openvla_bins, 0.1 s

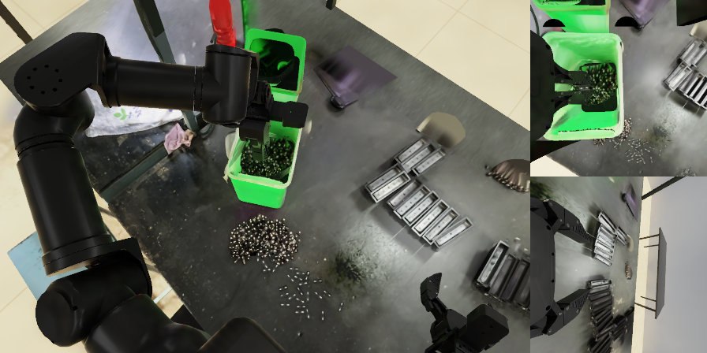R 439 246 805, 48 -40 78, 82 53 -23, 108. L -6 -60 921, 9 38 92, -23 91 -35, 9. Camera 991, 0 -36 -93

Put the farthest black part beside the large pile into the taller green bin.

128 128 128 128 128 128 255 128 128 128 128 128 128 0
